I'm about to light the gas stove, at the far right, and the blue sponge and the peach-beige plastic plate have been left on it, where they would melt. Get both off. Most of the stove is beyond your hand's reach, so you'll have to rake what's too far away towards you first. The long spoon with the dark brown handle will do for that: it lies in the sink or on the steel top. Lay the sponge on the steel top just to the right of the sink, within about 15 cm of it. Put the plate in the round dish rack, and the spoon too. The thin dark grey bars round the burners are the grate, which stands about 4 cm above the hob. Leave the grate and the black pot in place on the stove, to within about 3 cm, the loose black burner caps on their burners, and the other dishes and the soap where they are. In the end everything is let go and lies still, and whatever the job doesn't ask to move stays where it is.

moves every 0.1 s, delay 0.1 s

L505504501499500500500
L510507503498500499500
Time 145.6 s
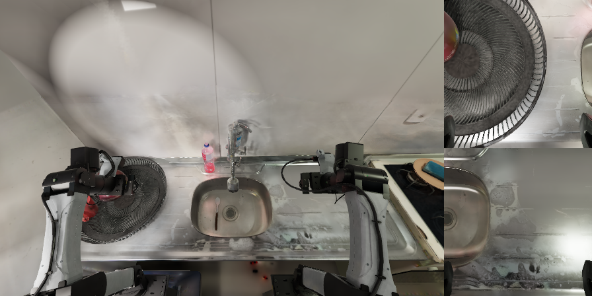C548 R575646332499588547600501500098 L398648335501589546600500499098

L521516503495500499489
L530523504494499498489
L526521504494498499493
L525521504495496499488
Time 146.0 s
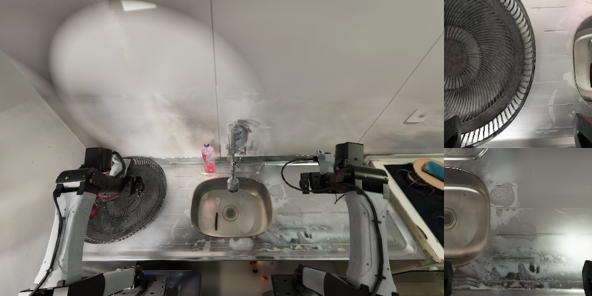C548 R575646332499588547600501500098 L406653335504591541600498495088

L525521504496494500489
L530526503494495500494
L524520503496495500500
L522520506496494500490
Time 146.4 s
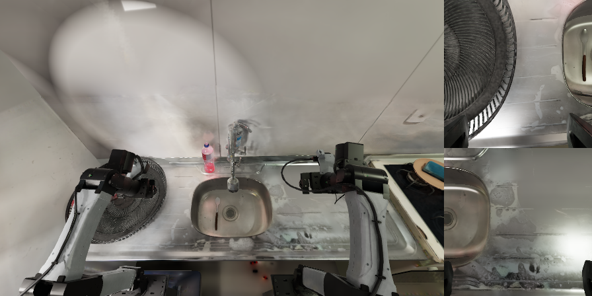C548 R575646332499588547600501500098 L416660335504594535600498494077

L525522507496495500490
L530526507495496501494
L525522506496496500500
L523523508496496500491
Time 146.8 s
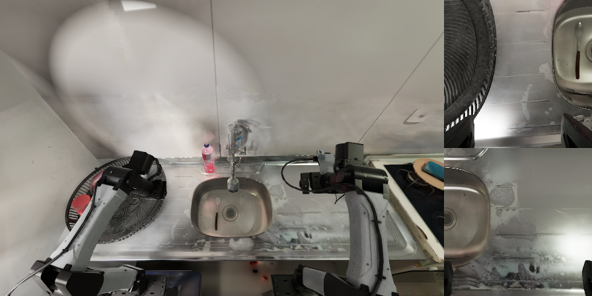C548 R575646332499588547600501500098 L425666336504595530600498495068

L524523509497496500492
L529528511495497500495
L524524509496498500500
L523525510496497499493
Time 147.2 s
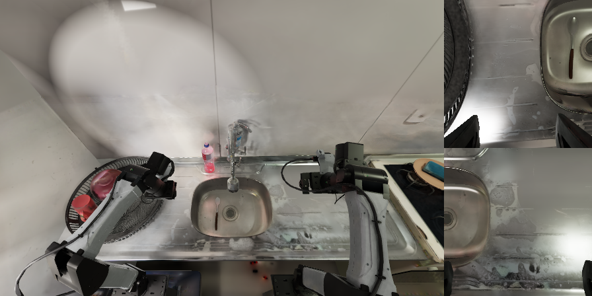C548 R575646332499588547600501500098 L434674339504597525600497495060

L524526510496497499494
L529530511495498499500
L525526508495499499500
L524526508495499498495
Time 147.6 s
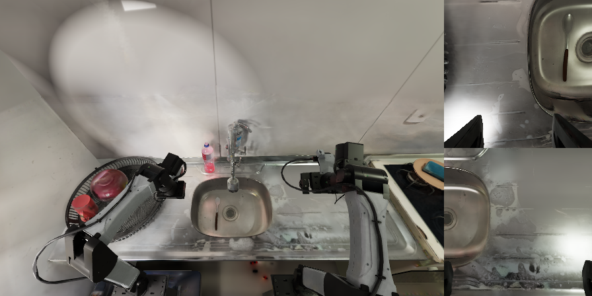C548 R575646332499588547600501500098 L442682342504598520600497496055

L526526509495499497495
L531531510494499496500
L527526508495500497500
L527524509496499496495
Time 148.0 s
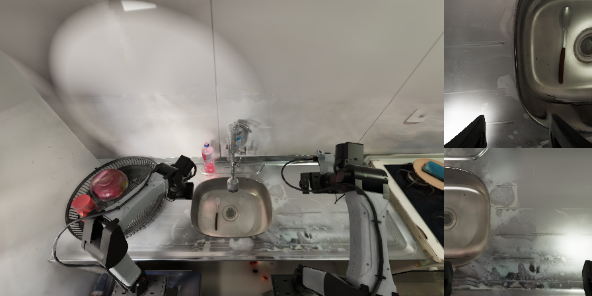C548 R575646332499588547600501500098 L448692344504599514600497495050

L528523510496499495495
L531528511495499495500
L526525507495500496500
L525527505495500496495
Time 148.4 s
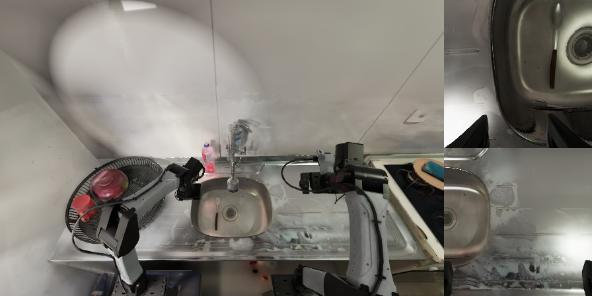C548 R575646332499588547600501500098 L456701346506599509600495495046

L526527505495500495500
L529532507494500495500
L524527505495499496500
L523529503494499496500
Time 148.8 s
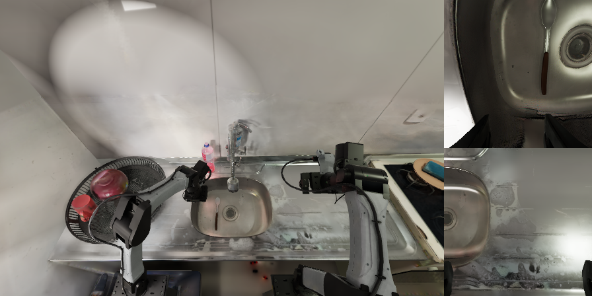C548 R575646332499588547600501500098 L462711348508600503600492495042

L523530502494499496500
L524534503494500495500
L521531501494500496500
L518527499494500496494
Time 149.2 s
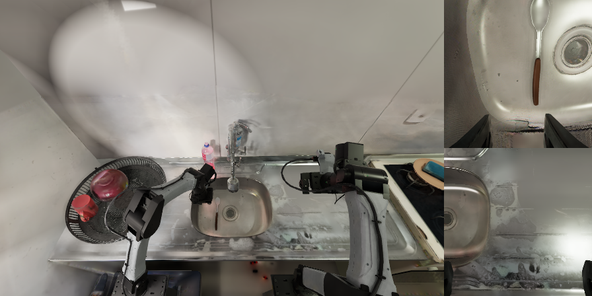C548 R575646332499588547600501500098 L468721349510599498599490495042

L517521501495499496494
L516519501496499497500
L514518499496499497500
L511516497496500498500
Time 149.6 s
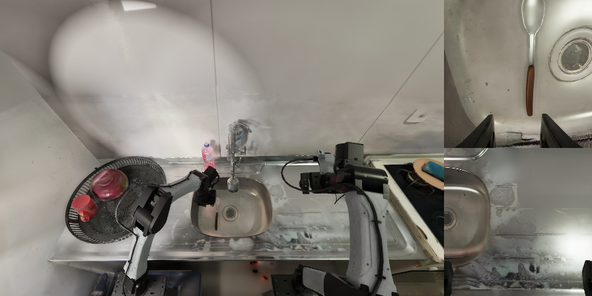C548 R575646332499588547600501500098 L472728350513599495599487495037

L510513497496500498500
L509511498496500498500
L508511497496499499500
L508511496496499499500
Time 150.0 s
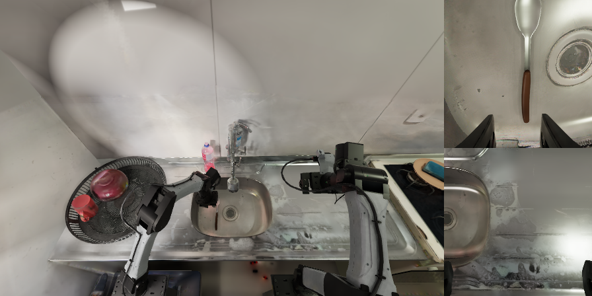C548 R575646332499588547600501500098 L474732350514599493599486495037

L507512496496500499500
L507510496496500499500
L505507496497500499500
L504505496497500499500
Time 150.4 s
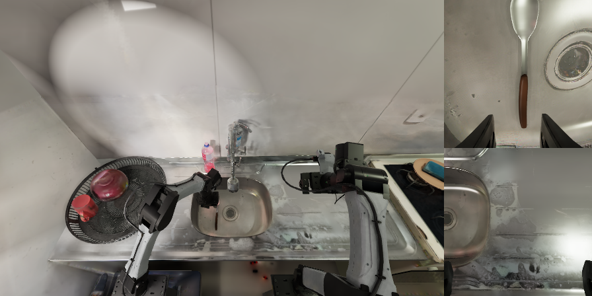C548 R575646332499588547600501500098 L475734350515599492599485496037

L504503496497500499500
L503503495497500500500
L503503495497500500500
L502503496
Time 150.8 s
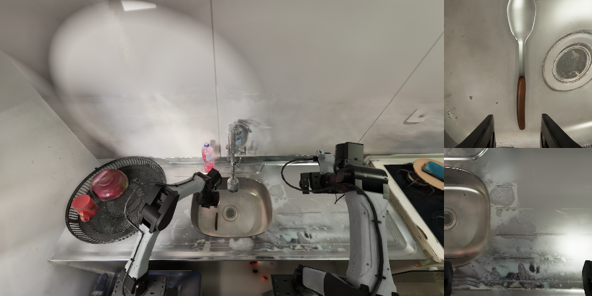C548 R575646332499588547600501500098 L476734350516598492599484495037

L500503496
L499502497
L499501498
hold
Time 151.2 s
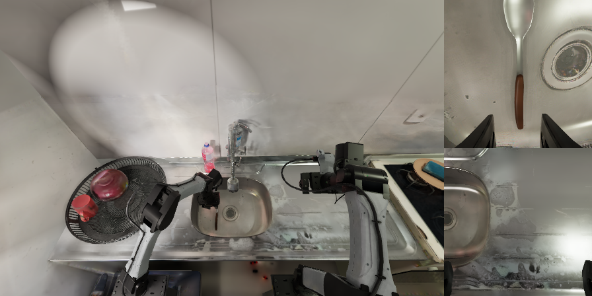C548 R575646332499588547600501500098 L476735349516598490599484496037

hold
hold
L502507498500500502500
L504514496500500504500
L507523494500500506500
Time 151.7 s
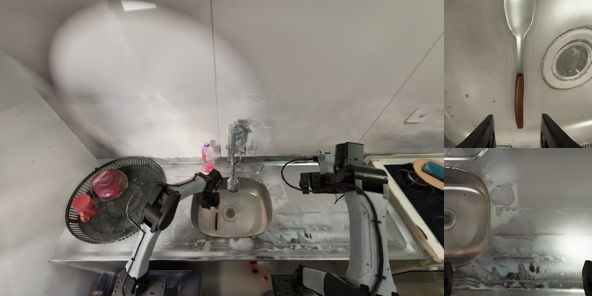C548 R575646332499588547600501500098 L476736349515598489599484496037

L507526494501500506500
L505524498503500506500
L502517502504500505500
L500513506504499503500
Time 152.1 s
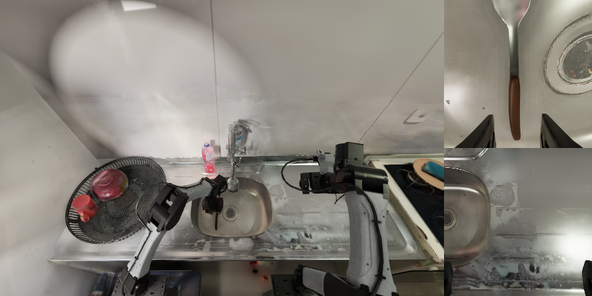C548 R575646332499588547600501500098 L479744345510599486599489495037

L500512507504499502500
L500511507504499502500
L499511506504500502500
L500510506504500502500
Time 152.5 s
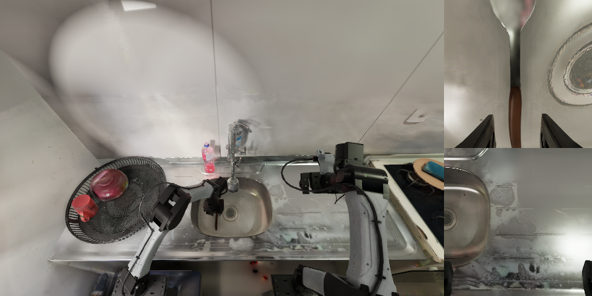C548 R575646332499588547600501500098 L479747345509599487599491496037

L500507506503500501500
L499508505503500501500
L499508505503500501500
L499507505503500501500
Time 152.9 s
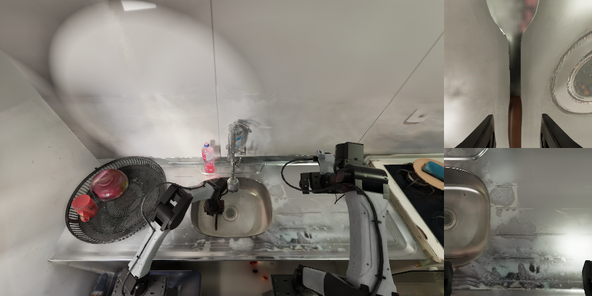C548 R575646332499588547600501500098 L480749345508599488600491496037

L498505504503500502500
L498504504
L498502504503500502463
L498502504502500501463
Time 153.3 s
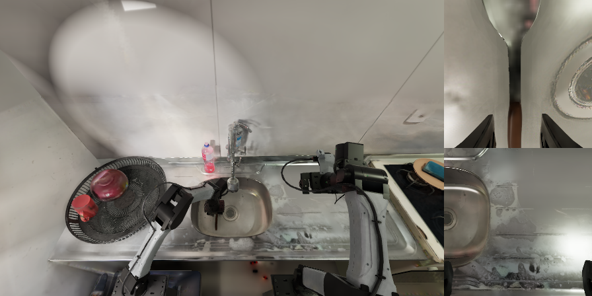C548 R575646332499588547600501500098 L480751345508599488600491496026

L498502504502500501484
L498502503502500501492
L498502503502500501492
L498501503502500501492
L497501502
L497501501
L497501501
L497501501
L497501501
L497501501
L497501501
L497501501
L497501501
L497501501
L498501501
L498501501
L497501501
R499501500500501501500 L497496501
R499501500501501502500 L498490501
R498502500502502503500 L500483499501498499492
R496502500502502505500 L503477499502496496492
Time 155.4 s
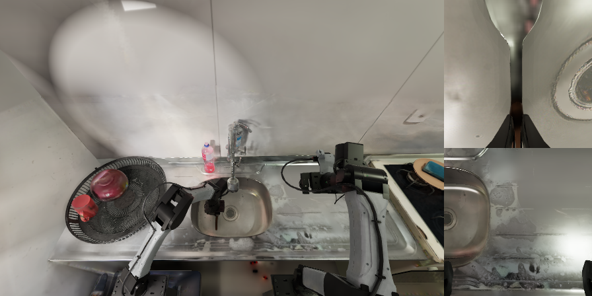C548 R575647332499588547600501500098 L480751346508599489600492496008

R494501499504503507494 L509476497503491491492
R493499499506504509494 L515475495504487486492
R492500498507506511493 L524476496505484480492
R491499499508506512500 L533478498506482475492
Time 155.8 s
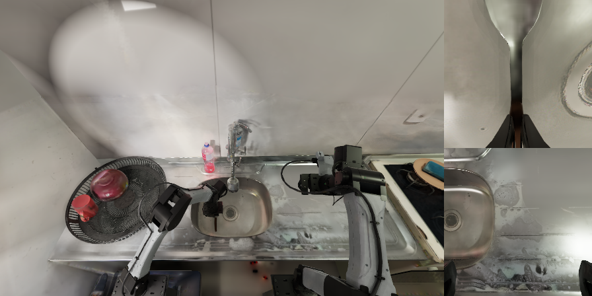C548 R574649332496588548600506498092 L478750343510599492599490504008

R490500501508506513493 L540478499507482472492
R490500502509507514495 L543477499507482470492
R489501502509507515493 L545473498507483470492
R489500501509507516495 L546470499508484469492
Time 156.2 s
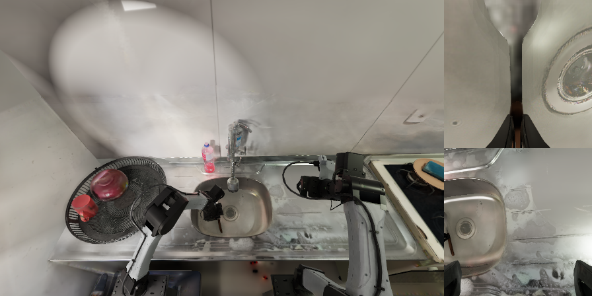C548 R572651331489584553598517492084 L483750341527596503594473521008

R489499502509506516492 L547464500509486468492
R489498502510506516495 L549458504511486468500
R488499502509506516493 L550449510513487467500
R488499501509505517495 L551443513514487466500
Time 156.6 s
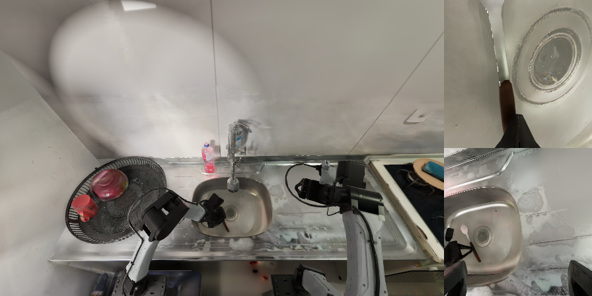C548 R569654331482579559594531487076 L491749337544588515582453533000

R500500500500500500500 L500500500500500500500
R500500500500500500500 L500500500500500500500
L496503498499502502500
R499498498 L500499497
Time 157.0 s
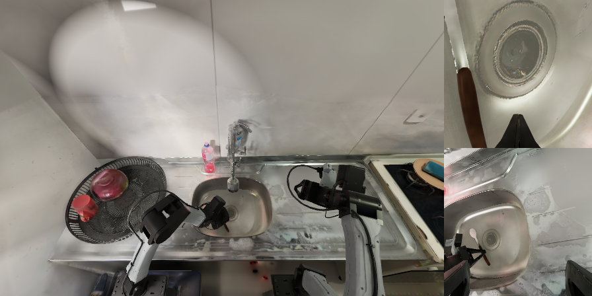C548 R569656331479577560592537484072 L496747337550583522576445535000

R499497498 L502497497
R498497498 L503496498499502498500
R498497498 L503496498499502498500
R499497498 L502495498498502499514
R499497498 L500494499497502500506
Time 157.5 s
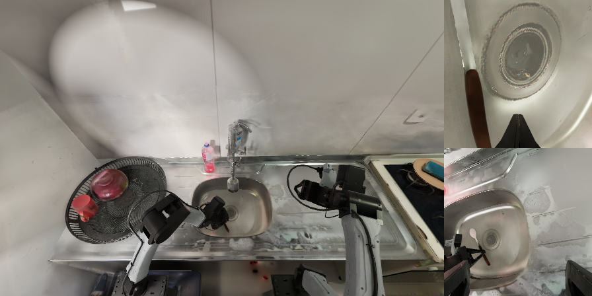C548 R569655330479577560592537484072 L495747337550584522576446535001

R499499499 L496491500494503504506
L494487502491504506500
L491481506489505509511
L486478505486505512510
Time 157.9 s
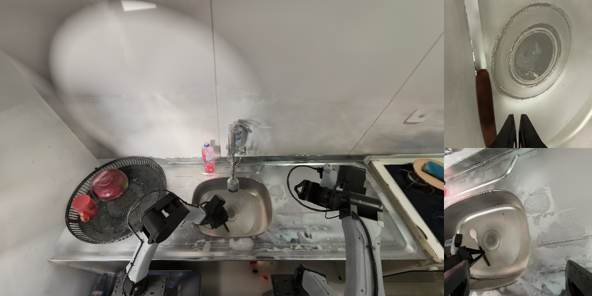C548 R569655330480577561592537485072 L493747338546587517579451537008

L481478501483506515514
L478479496481507516509
L477484491481507516510
L475491486481506516506
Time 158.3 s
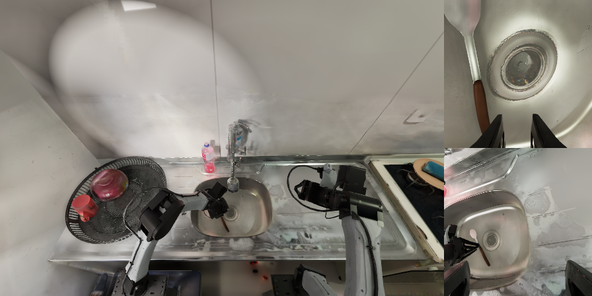C548 R569655330480577561592537485072 L491739344536593507585464539024

L476500481482505514506
L478502481484504512500
L484501484488503508500
L490499489492502504500
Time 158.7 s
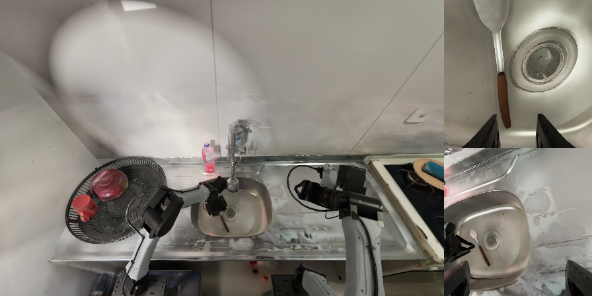C548 R569655330479577561592537485072 L487737342525597495589479539031

L494499492495502502500
L496498494496501501500
L497498495496501501500
L497498496496501501500
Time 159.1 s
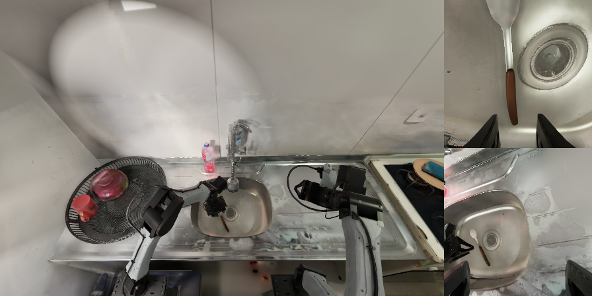C548 R569655330479577561592537485072 L485737341523597493590481539031

L498498497497501500500
L499499498
L499500498
hold
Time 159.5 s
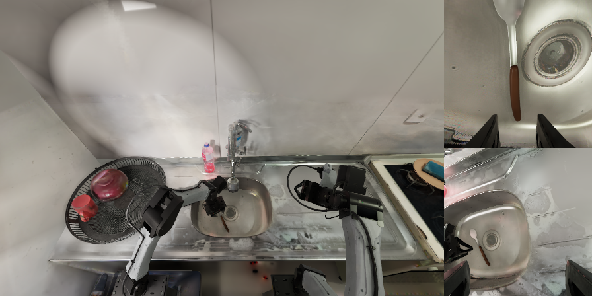C548 R569655330479577561592537485072 L485737340523597490591483539031

hold
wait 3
L502508501500499500500
L503515500501498501500
L504524500501498501495
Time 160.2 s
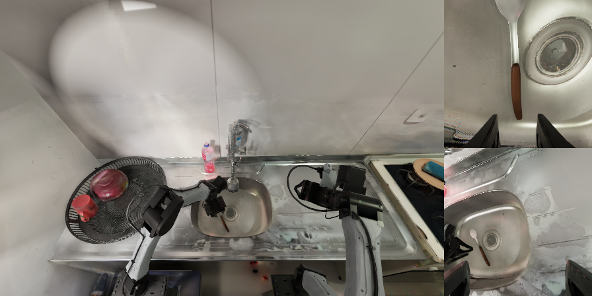C548 R569655330479577561592537485072 L485737340523597489591483538031

L506526500501497501495
L505525500502497501500
L504521500502497501500
L504517499502497501500
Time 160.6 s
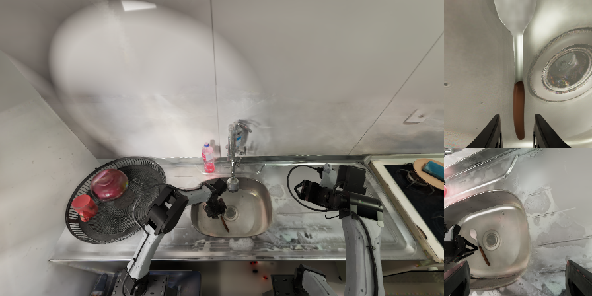C548 R569655330479577561592537485072 L485745341523597489590484540027

L504514498502498501500
L503514497
L502514496
L501513496
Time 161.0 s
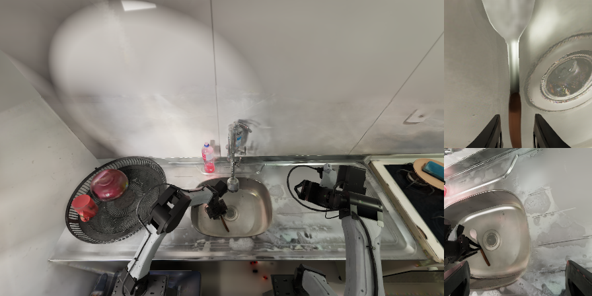C548 R569655330479577561592537485072 L487748341523597490590483541027

L500512496
L500511496
L500509496
L499507496
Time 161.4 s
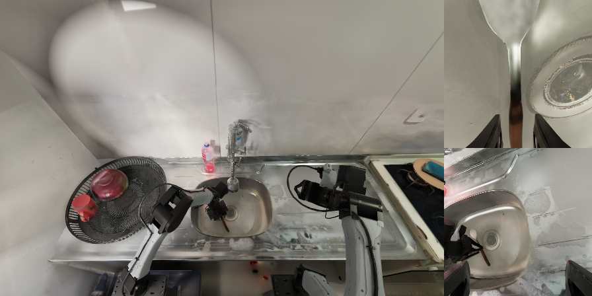C548 R569655330479577561592537485072 L487750340523597490590483541027

L499506496500498502473
L499505496500498502473
L498505496500499503490
L497505494500499503500
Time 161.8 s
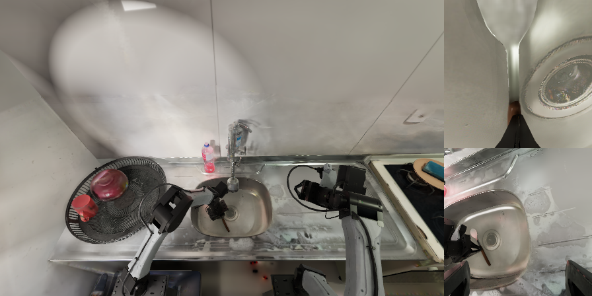C548 R569655330479577561592537485072 L488750341524597491589481541000

L497505495500499503500
L497505495500499503500
L497505495500499503500
L497505495500499503500
L497505495500499503500
L497505495500499503500
L497504496500499503500
L497504496
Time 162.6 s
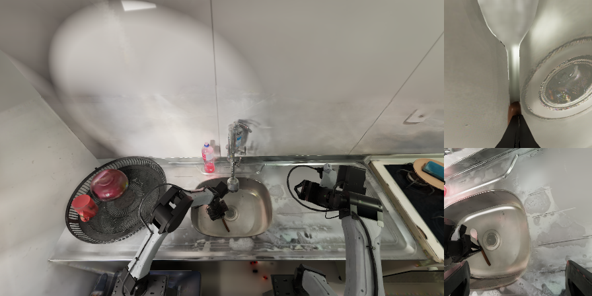C548 R569655330479577561592537485072 L488750341524597491589482541000

L497504496
L497504496
L497504496
L497504496
L497504496
L497504496
L497504496
L498501496
L498498497
L499495497
L500492498
L500492498500500502528
L500492498500500501528
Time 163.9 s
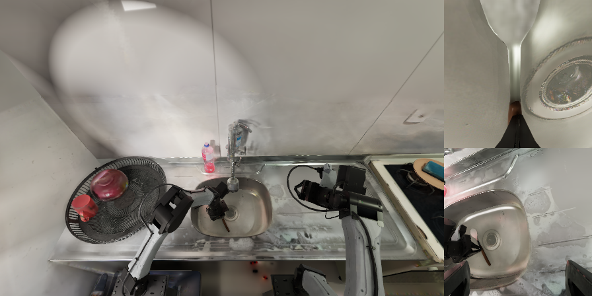C548 R569655330479577561592537485072 L488750341523597491589483542004

L500492500500500501520
L501492502
L501492503
L502492504
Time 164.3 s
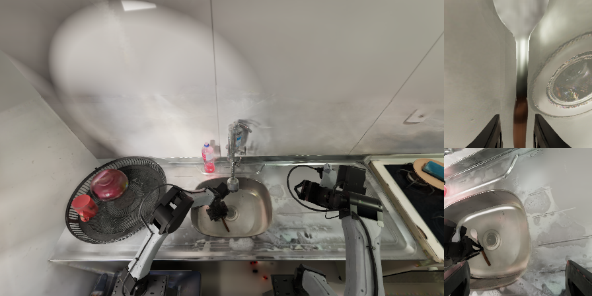C548 R569655330479577561592537485072 L487750339521597489590485542027

L503494504
L504496504501500500500
L505499503500500502500
L505502502499500503500
